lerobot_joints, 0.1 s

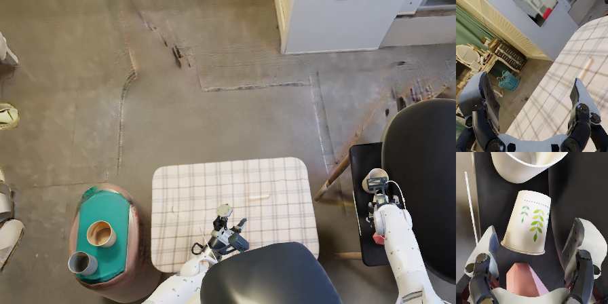R joints -89 -42 76 -66 -60 4 37, 414 -557 13, 48 -30 -83, -4 -95 32, 81. L joints 87 -76 -32 -65 112 38 22, 384 -4 143, 80 -59 8, -35 -58 -73, 94. Camera 58 41 1375, 41 -2 -91, -7 -100 -1
{"right_j1.pos": -89.4, "right_j2.pos": -42.4, "right_j3.pos": 76.1, "right_j4.pos": -66.5, "right_j5.pos": -59.9, "right_j6.pos": 3.7, "right_j7.pos": 36.6, "right_grip.pos": 64, "left_j1.pos": 87.0, "left_j2.pos": -75.7, "left_j3.pos": -31.9, "left_j4.pos": -64.6, "left_j5.pos": 111.7, "left_j6.pos": 38.3, "left_j7.pos": 21.9, "left_grip.pos": 75}

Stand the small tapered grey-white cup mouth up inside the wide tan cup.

{"right_j1.pos": -83.4, "right_j2.pos": -46.9, "right_j3.pos": 74.2, "right_j4.pos": -58.7, "right_j5.pos": -62.0, "right_j6.pos": 6.1, "right_j7.pos": 36.5, "right_grip.pos": 65, "left_j1.pos": 87.0, "left_j2.pos": -75.7, "left_j3.pos": -31.9, "left_j4.pos": -64.6, "left_j5.pos": 111.7, "left_j6.pos": 38.3, "left_j7.pos": 21.9, "left_grip.pos": 75}
